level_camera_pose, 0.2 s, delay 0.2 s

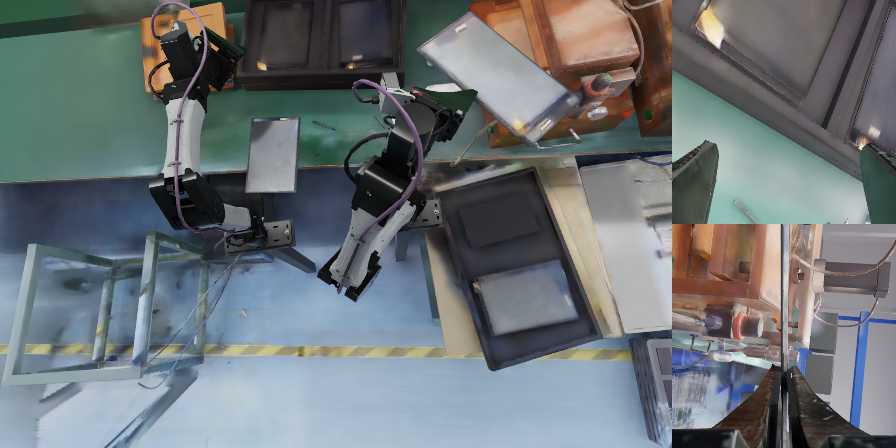R 142 662 385, 50 20 84, 19 -97 12, 3. L -382 843 640, 9 54 84, 70 -63 33, 69. Camera 1281, -14 96 23, 99 14 0
R536666346550520584519403512003 L404711410509554584570437533069

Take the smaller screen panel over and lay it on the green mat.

R532660367524506597507400505000 L411707412516541590559423524068
